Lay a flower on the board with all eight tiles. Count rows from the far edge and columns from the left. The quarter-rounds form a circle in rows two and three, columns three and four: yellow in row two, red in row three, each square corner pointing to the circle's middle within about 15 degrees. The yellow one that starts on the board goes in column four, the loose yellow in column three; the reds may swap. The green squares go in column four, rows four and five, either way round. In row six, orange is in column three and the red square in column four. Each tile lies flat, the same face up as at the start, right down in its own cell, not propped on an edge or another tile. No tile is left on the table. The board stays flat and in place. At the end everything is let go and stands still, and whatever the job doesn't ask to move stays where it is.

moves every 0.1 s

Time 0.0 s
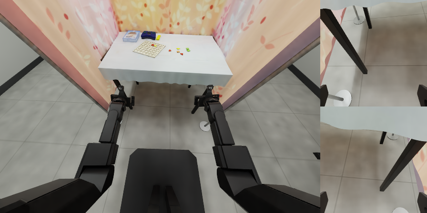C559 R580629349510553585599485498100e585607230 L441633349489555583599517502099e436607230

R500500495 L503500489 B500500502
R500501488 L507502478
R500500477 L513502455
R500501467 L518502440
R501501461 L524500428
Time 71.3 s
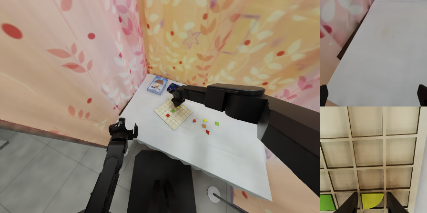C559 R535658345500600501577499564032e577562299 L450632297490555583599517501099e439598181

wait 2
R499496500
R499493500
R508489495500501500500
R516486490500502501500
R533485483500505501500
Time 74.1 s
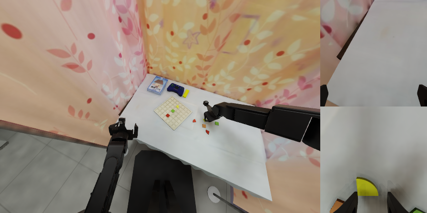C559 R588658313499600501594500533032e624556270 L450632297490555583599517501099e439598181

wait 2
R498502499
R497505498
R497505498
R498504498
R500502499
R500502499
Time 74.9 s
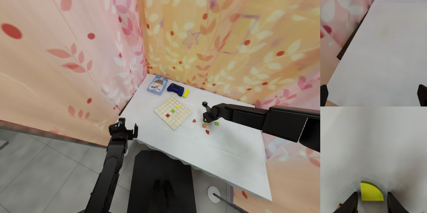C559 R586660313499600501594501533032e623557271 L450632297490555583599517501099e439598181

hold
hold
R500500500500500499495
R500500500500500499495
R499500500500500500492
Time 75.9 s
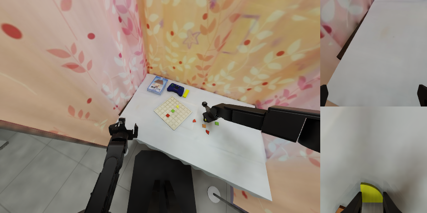C559 R586660313500600501594500533023e622557271 L450632297490555583599517501099e439598181

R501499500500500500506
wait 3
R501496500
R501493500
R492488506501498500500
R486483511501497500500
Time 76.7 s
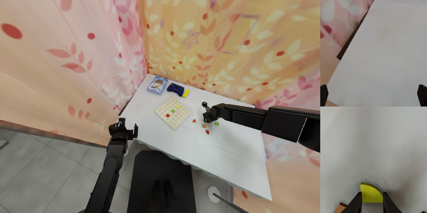C559 R586659312501600500594500534023e621557272 L450632297490555583599517501099e439598181

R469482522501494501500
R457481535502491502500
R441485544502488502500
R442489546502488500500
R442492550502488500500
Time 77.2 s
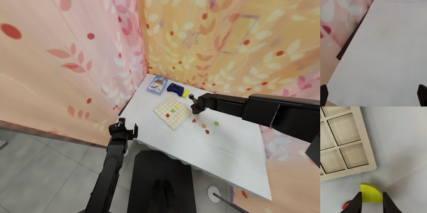C559 R562651329498600500587502550023e607555286 L449629298490555583599517501099e438595183

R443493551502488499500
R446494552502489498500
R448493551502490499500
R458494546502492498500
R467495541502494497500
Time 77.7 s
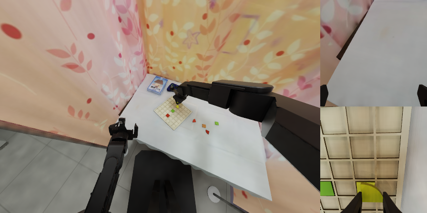C559 R533650350497600499574503568023e578556302 L449629298490555583599517501099e438595183

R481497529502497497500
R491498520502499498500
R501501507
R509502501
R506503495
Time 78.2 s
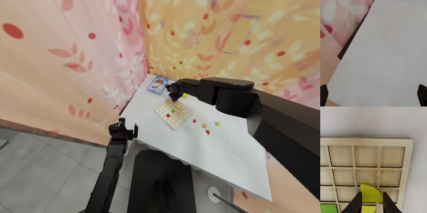C559 R528649353499600501573501569023e565554302 L447628296490555583599517501099e436594181

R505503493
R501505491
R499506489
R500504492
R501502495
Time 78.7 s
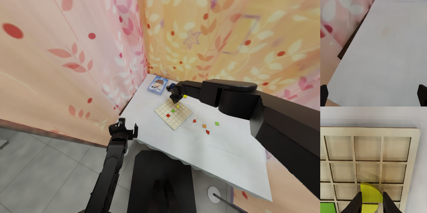C559 R529651351499600501572500569023e567556301 L447628296490555583599517501099e436594181

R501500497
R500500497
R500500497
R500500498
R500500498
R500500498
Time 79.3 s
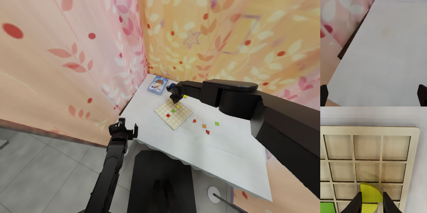C559 R529651350499600501572500569023e568556301 L447628296490555583599517501099e436594181

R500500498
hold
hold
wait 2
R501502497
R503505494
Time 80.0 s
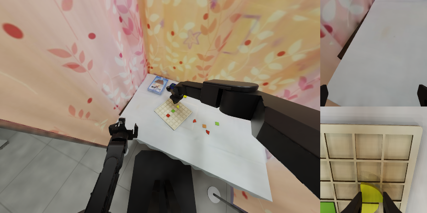C559 R529652350499600501572500569023e569556301 L447628296490555583599517501099e436594181

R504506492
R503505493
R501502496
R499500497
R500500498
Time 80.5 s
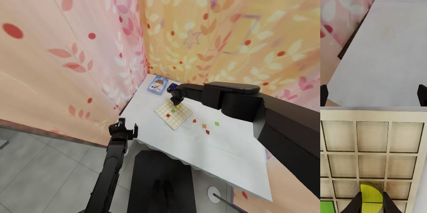C559 R530654347499600501572500569023e570557300 L447628296490555583599517501099e436594181

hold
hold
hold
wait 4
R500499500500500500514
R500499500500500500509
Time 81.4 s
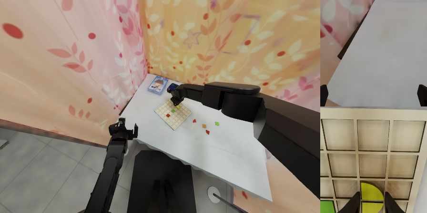C559 R531654347499600501572500570030e571557300 L447628296490555583599517501099e436594181

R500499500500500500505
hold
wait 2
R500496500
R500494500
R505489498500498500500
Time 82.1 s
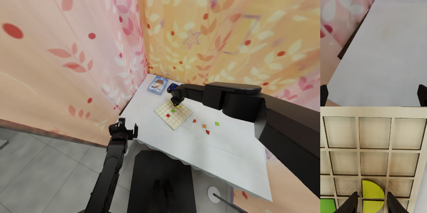C559 R531654346499600501572501570032e573557299 L447628296490555583599517501099e436594181

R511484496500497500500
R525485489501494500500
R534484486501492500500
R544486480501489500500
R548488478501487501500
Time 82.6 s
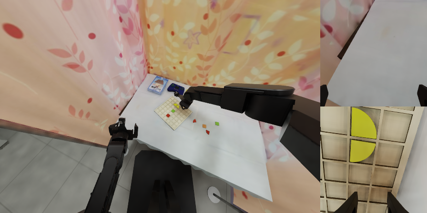C559 R548650336500600500561500579032e592553294 L447628296490555583599517501099e436594181

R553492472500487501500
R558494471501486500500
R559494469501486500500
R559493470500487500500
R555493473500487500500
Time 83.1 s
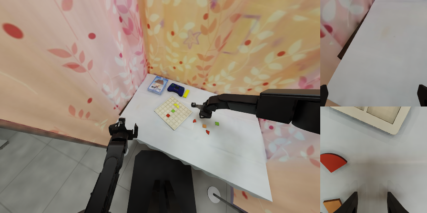C559 R578650318499600499539501592032e614544282 L447628296490555583599517501099e436594181

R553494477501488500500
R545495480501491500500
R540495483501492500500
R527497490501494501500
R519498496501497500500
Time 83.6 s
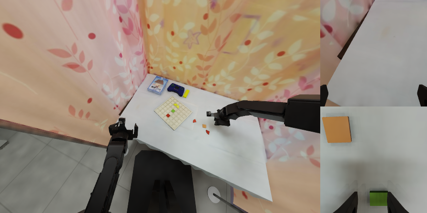C559 R601655306499600500523501597032e627542274 L450632297490555583599517501099e439598181

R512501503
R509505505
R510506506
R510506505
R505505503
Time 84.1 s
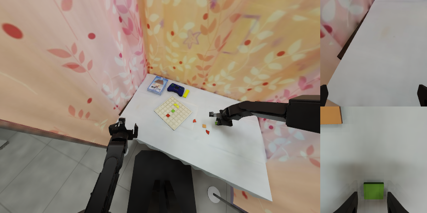C559 R605656307499600501523499597032e627542274 L450632297490555583599517501099e439598181

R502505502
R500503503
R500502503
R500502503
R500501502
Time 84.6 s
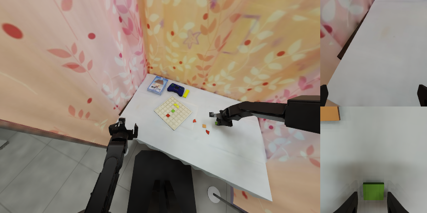C559 R605657307499600501523499597032e627543274 L450632297490555583599517501099e439598181

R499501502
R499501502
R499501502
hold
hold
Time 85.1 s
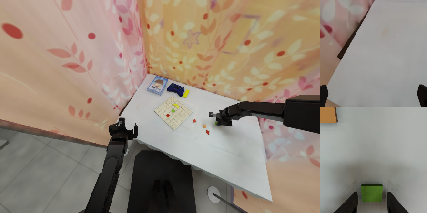C559 R605658307499600501523499597032e626543274 L450632297490555583599517501099e439598181

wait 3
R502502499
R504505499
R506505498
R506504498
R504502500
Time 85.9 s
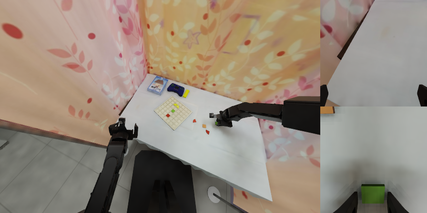C559 R607660307499600501523499597032e626544274 L450632297490555583599517501099e439598181

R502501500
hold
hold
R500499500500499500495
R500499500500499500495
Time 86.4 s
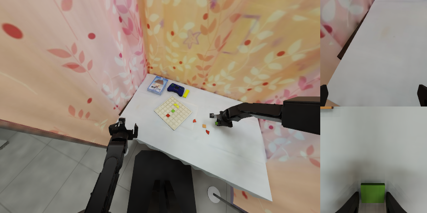C559 R607660307500600501522499597028e626545274 L450632297490555583599517501099e439598181

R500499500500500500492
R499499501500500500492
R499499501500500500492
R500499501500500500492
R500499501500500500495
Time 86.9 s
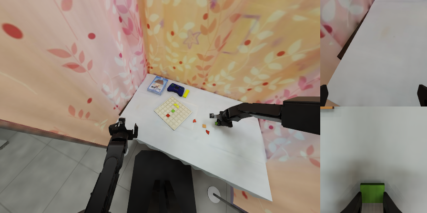C559 R607660306500600501522499598023e626545274 L450632297490555583599517501099e439598181

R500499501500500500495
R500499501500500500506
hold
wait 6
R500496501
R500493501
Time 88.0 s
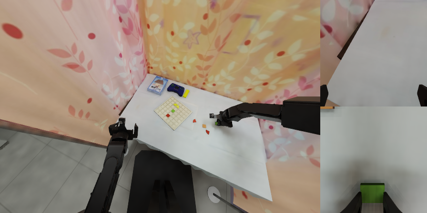C559 R607660306500600501522500598023e626545274 L450632297490555583599517501099e439598181

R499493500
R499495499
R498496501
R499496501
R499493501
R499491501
